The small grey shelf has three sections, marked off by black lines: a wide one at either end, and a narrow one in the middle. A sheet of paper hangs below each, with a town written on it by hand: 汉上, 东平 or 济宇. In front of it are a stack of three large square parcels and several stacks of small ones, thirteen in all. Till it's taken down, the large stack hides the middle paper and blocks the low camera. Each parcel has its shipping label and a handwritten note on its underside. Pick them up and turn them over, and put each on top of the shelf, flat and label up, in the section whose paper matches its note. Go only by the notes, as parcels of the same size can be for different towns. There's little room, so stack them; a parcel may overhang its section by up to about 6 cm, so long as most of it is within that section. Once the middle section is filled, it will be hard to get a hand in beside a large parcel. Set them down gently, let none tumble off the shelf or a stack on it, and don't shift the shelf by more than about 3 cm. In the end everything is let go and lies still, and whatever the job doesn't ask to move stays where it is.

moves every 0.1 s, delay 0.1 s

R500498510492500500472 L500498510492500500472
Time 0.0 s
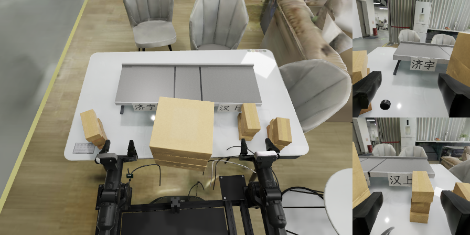C560 R581692333498510600600497502084 L437691333501508600600496499083

R500496519484500500472 L500495520484500500472
R499490527479500499460 L501489528479500501460
R499483530479500499469 L501472532482500500471
R499485531478500499460 L501469534482500500460
R499488530476500499468 L501473534480500500469
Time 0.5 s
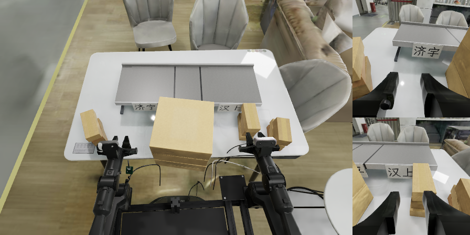C560 R581691341499535594600497503024 L437694340500536593600497501023

R491489520484495498483 L508473526485506504485
R482489510493489497500 L516472518491512507500
R475489502500485497500 L522470511496518509500
R473488499502484497500 L526468509498521509500
R472487498503483497500 L527469508500523508500
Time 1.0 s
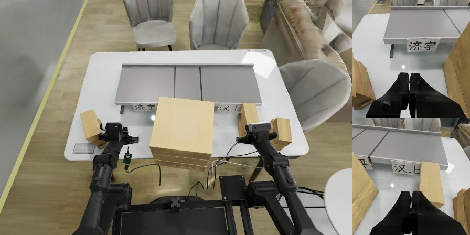C560 R576688346490550586599494515000 L442689347507556583599505488000

R472486498503483497500 L526472508500523507500
R472486497503483498500 L524476508501524507500
R471487496503483498500 L522478507501524507500
R471489494503483499500 L521480507502525505500
R470491493503482499500 L521482507502526504500
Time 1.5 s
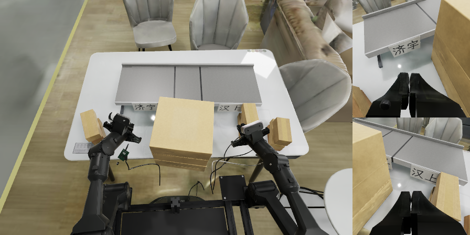C560 R565685345473547584592488537000 L449685350523562575589517459000

R470492492503482499500 L524483506503526501500
R469493491503481499500 L528483504504527499500
R468495490503481500500 L532484501505528496500
R467496489502481500500 L535484498505529494500
R475497491501486501500 L530482498505521493500
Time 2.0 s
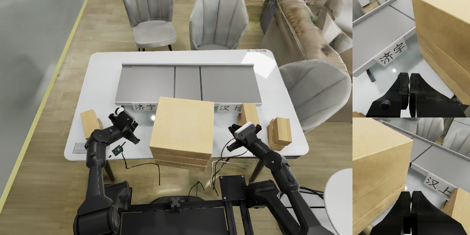C560 R555683343457544579581480556000 L454687352541565564570522432000

R477499490500487502500 L531481496505520492500
R477499490499487503500 L531479495505519491500
R476500488499486503500 L533479494505520490500
R480501489498489503500 L529478494504516490500
R481500489498490503500 L527476494504514489500
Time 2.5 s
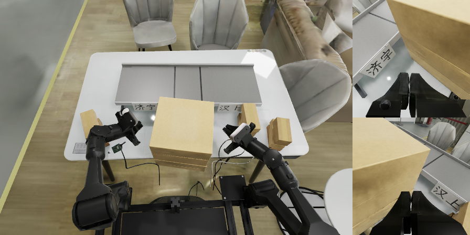C560 R549682342448542574572475565000 L458689352553564555556523420000

R481500488497490504500 L526475494505513489500
R481500489498490504500 L527475494505514488500
R480500488498490504500 L528475493505515488500
R480500487498489504500 L528475493505515488500
R482499488498490504500 L527474492504514488500
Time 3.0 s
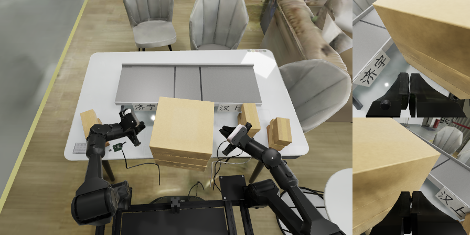C560 R546683341442542570566473570000 L462690351560562551547524415000

R485498490498492505500 L524474493504511489500
R486499490497493505500 L522473494503509489500
R487499489496494505500 L520472494503508489500
R488498490496494505500 L520472494503507489500
R489498490496495505500 L520472494503507489500
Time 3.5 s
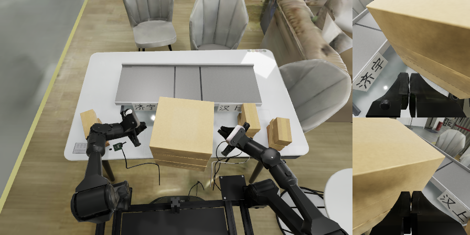C560 R544683340441541569564471572000 L463691351562562548544524413000

R489498490496495505500 L520472494503507489500
R490498491496495505500 L519476493503507490500
R492498493497496504500 L515482492502506492500
R495498496499497503500 L511489493501505495500
R498498499 L507494494500503497500
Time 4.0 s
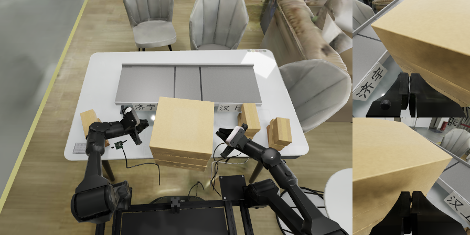C560 R542683338436541565562477575000 L466685351568555548543523412000

L504498496
L502499498
hold
hold
hold
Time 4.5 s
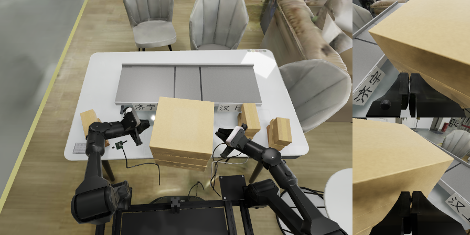C560 R541683338435540565561477576000 L468684350570554546541522412000

hold
R494500500 L507501498
R487500500 L514501495500501501500
R479499502 L522501495
R475498506 L525502497
R482490509 L517498499499496499500
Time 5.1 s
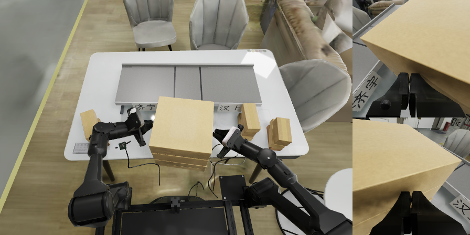C560 R538683337434541564561478576000 L472683348571554545539523411000

R486485505500499502500 L517493492496500495500
R489471504498496504500 L519479487492501489500
R490456506497495507500 L519465488491499485500
R490445508497494509500 L519451490491497481500
R489443507496493509500 L519444491491496479500
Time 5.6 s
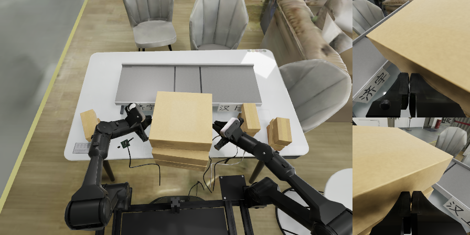C560 R537676345439539569569482570000 L471678353564553556554520418000

R488445505494492510500 L518442492491496479500
R487447504493492511500 L518441493491496479500
R486457499493492509500 L517449493493498482500
R485465496494492509500 L516457492495499485500
R484479491482499519500 L515471491484495478500
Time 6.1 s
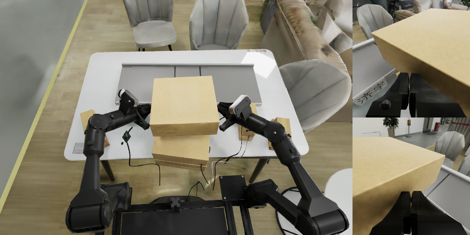C560 R539657353436536568571492570000 L472661355566545560567500426000

R484487487471505529500 L515481489472490470500
R484491485462511537500 L515487489463486464500
R484492485460513540500 L515488490460483461500
R484492485459513541500 L514487491460483461500
R483491485459513542500 L514487491460482460500
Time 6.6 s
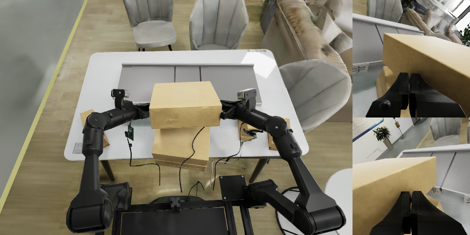C560 R539655355436539567576545547000 L472657355567543560573446458000

R483490485459513542500 L515487491460482460500
R483490485459514543500 L515487491459483460500
R482489484460514543500 L515488491459483460500
R483489485461514542500 L515488491460483460500
R482495485471509532500 L516494491471488471500
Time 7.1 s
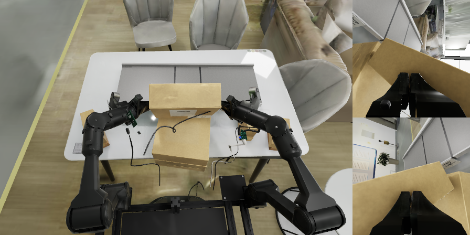C560 R538655355436539566542590487000 L472657355567543560536410524000

R482500486481504521500 L517500492481494482500
R484508486487501514500 L515508492488498490500
R485512485489500512500 L513513492490499493500
R486515484488500512500 L512515492490499494500
R486514484489500512500 L510515493490498495500
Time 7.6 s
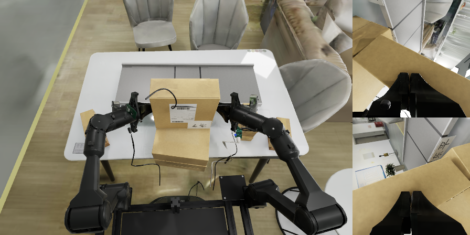C560 R538660354436541565514589457000 L473662355566546560511416552000

R491505484493498509500 L505507494494500496500
R497501484497495505500 L500502494497502497500
R505500484499494501500 L492501495499503499500
R511501485501494499500 L486501497
R511500488502495499500 L483501501
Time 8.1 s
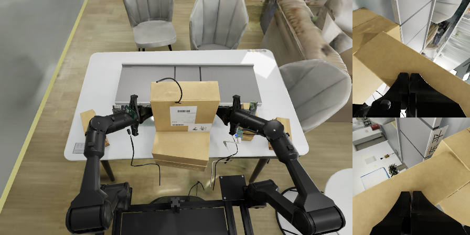C560 R538663352432541561504585448000 L473664352569546555506420559000

R509497494519489485500 L486501505518509515500
R504495496536481471500 L490502507535518529500
R501495496548475460500 L493502508547526539500
R500495496553473456500 L493502508551529542500
R500495497553472455500 L493501508552529543500
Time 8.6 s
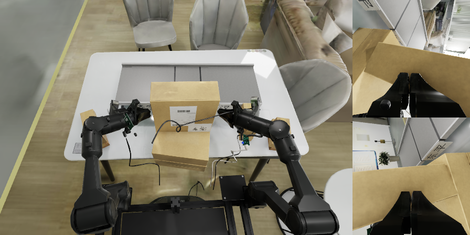C560 R541664350431542559540590483000 L470663351570547554540412524000

R500495497553472455500 L493501509553529543500
R500495498553472455500 L494500509553529543500
R500495498554472455500 L494500509553529543500
R501495502538481469500 L493499514536519529500
R503494506521490484500 L492499518520509516500
